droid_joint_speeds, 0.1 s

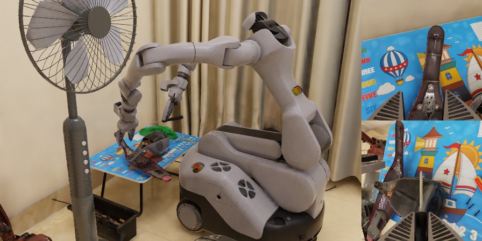R joints 13 -37 -65 -69 123 -71 -21, 533 -5 175, 1 60 -80, 26 -77 -58, 16. L joints -49 59 129 -95 -117 26 12, 595 243 113, 41 -25 -88, -22 -96 17, 59. Camera -689 1515 875, 56 -76 -34, -81 -59 0

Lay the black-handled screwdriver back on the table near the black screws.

[0.40, -0.02, -0.61, -0.16, -1.26, -0.02, 1.54, 1.00, 0.00, 0.00, 0.00, 0.00, 0.00, 0.00, 0.00, 0.50]
